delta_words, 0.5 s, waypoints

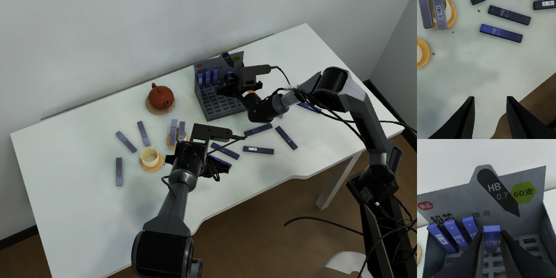R 75 1016 899, -38 29 88, 92 21 33, 17. L -21 957 523, 6 93 36, 98 1 -19, 31. Camera 1123, 0 84 54, 100 0 0

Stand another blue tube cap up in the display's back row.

R right 1 up 10 away 7 tipaway 1 cw 1 tipleft 2 close 15 L right 0 tipaway 0 open 1
